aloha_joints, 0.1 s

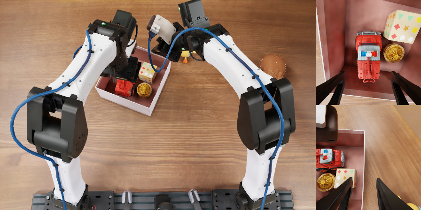R joints 21 121 97 -30 -28 -38, 470 11 137, 30 62 -72, 92 -40 5, 38. L joints -18 117 97 -68 0 -6, 379 123 107, 3 -1 -100, -22 -98 0, 70. Camera 29 25 884, 31 -1 -95, -1 -100 1
[-0.322, 2.044, 1.692, -1.186, -0.009, -0.101, 0.74, 0.370, 2.116, 1.685, -0.531, -0.492, -0.671, 0.39]

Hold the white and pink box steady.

[-0.316, 2.005, 1.707, -1.205, -0.004, -0.102, 0.74, 0.385, 2.153, 1.712, -0.518, -0.481, -0.654, 0.39]
